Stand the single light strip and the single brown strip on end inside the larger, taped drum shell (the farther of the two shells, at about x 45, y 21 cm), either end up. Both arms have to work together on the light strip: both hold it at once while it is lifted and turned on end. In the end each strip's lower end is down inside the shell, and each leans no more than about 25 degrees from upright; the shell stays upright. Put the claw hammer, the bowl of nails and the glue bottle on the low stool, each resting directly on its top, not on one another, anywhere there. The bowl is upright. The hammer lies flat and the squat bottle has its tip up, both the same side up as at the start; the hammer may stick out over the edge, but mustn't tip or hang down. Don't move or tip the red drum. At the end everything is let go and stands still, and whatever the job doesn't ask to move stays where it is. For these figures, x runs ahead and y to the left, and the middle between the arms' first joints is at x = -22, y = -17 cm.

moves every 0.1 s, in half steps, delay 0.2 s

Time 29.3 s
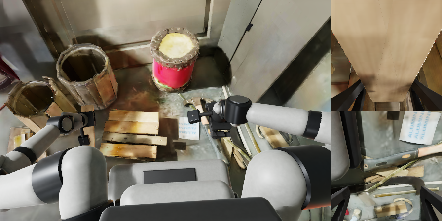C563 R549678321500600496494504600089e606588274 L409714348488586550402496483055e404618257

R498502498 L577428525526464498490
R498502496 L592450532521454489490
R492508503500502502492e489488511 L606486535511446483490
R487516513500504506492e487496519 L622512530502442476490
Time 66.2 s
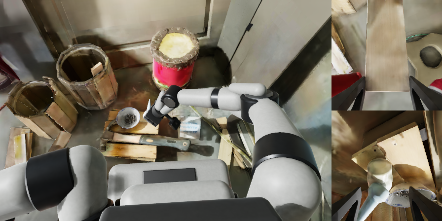C563 R487707346468593518449499414060e563610308 L377701270501583556593521468056e405583239

R570458505 L493394602508554533490
R570458503e545444481 L498400598506550534490
R568458504e541444479 L498402596506548536490e519456483
R566456508 L502402598508546539490e517462489
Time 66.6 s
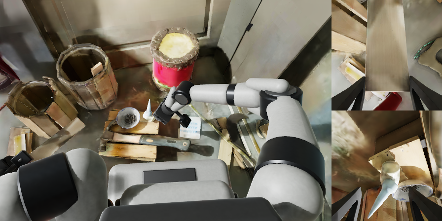C563 R499700346469593518449500414060e572602306 L377681288506582557565540436056e410570233

R566456508 L504410588503544540490
R562462504 L509420579499542542490
R554464505 L510406597505542542490
R534472504 L511396605509540545490
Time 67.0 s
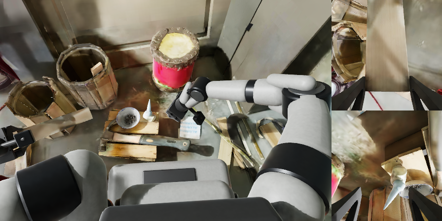C563 R512693346469593518448499415060e579593301 L379662307504581558527555421056e413563230

R522480503 L512408595505538546490
R506488500 L520408599505538546490
R500492502 L523408606507538547490
R496494502 L529414606507538549490
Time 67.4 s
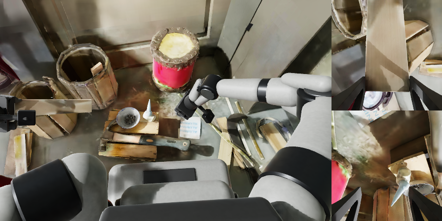C563 R519689346469593518447499415060e583589298 L381643326495579561483559421056e413560229

R496494502 L529416606505536550490
R498494502 L537424613505534550490
R496494502 L541428617507536553490
R500494502 L548452619505536552490
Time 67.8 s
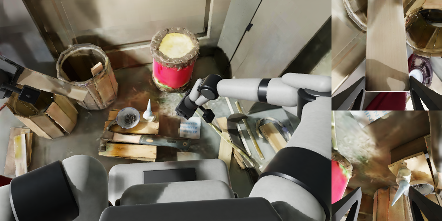C563 R519689346469593518447499415060e583588298 L386625347484573566443547433056e410563234

R500496502 L548466623505534554490
L547502617503530548490
L547522611503528544490
L539556585502520530490
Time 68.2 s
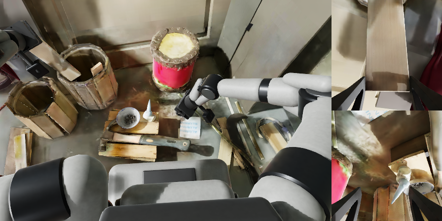C563 R519688346469593519448500415060e584588298 L394613371474562574413519454056e405573247

L532574562503514518490e494588558
L514596535501506508490e496578534
L505612518
L501622510
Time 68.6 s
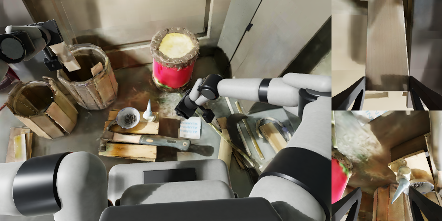C563 R519688346469593519448499415060e584588298 L400622386471554579406498466056e403589260

L503622508
L497616508
L499616508
L503618508
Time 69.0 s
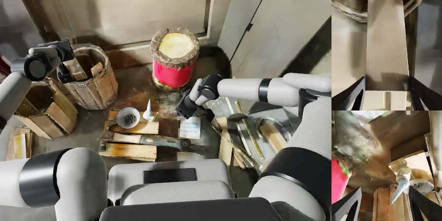C563 R519688346469593519448499415060e584588298 L400644388471554579406498467056e403600263

L503616508
L506602506
L506588506
L506562506
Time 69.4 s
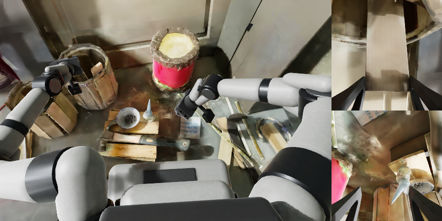C563 R519688346469593519448499415060e584588298 L400667389471554579406498467056e406613266

L504540506
L502518506
L500510504
L502506504502498498518
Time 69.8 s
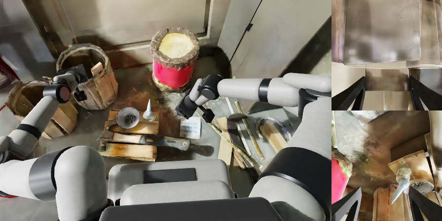C563 R519688346469593519448499415060e584588298 L400678389472555579406498467056e408620268

L502504504502498498518
L500502502502498498516
hold
hold
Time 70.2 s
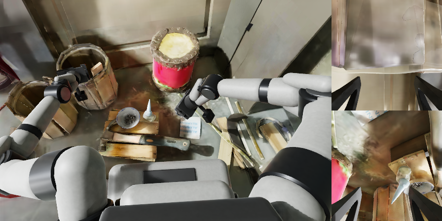C563 R519688346469593519448499415060e584588298 L400678390472555579406499467070e409621268

hold
L500506500
L500504500
hold
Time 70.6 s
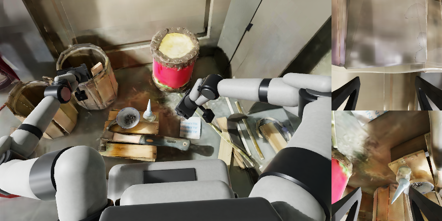C563 R519688346469593519448499415060e584588298 L400678390472554579406499467071e409621268

hold
hold
L503496492
L505492486
L506478470
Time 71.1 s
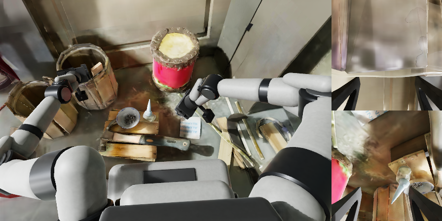C563 R519688346469593519448499415060e584588298 L400679390472554579406499466071e408621268

L511466459496500500500
L509450456480500495500
L502434462468500492500
L499412484464502492500
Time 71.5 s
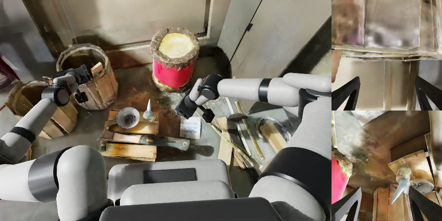C563 R519688346469593519448499415060e584588298 L403675384473558577406501466071e405615265

L500402502463502490500
L495422512473498490500
L503446512482500493500
L512478505490502495500
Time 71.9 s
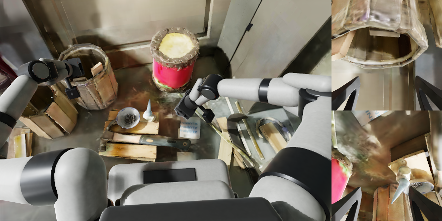C563 R519688346469593519448499415060e584588298 L403662379478578559406499466071e405604267

L508492503
L504498500
hold
hold
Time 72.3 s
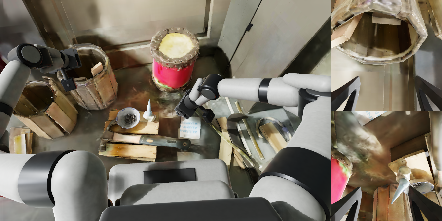C563 R519688346469593519448499415060e584588298 L403657381480581555406500466071e406602271

hold
hold
hold
hold
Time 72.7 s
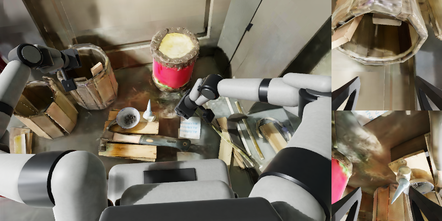C563 R519688346469593519448499415060e584588298 L404657381480582554406499466071e407602271

hold
hold
hold
hold
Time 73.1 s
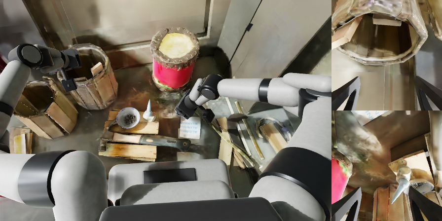C563 R519688346469593519448499415060e584588298 L404657381480582554406499467071e407602271

hold
hold
hold
hold
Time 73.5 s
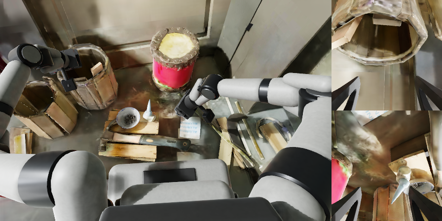C563 R519688346469593519448499415060e584588298 L404657381480582554406499467071e407602271

hold
hold
hold
hold
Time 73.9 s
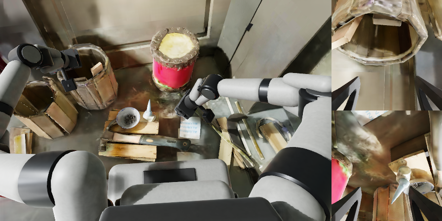C563 R519688346469593519448499415060e584588298 L404657381480582554406499467071e407602271

done
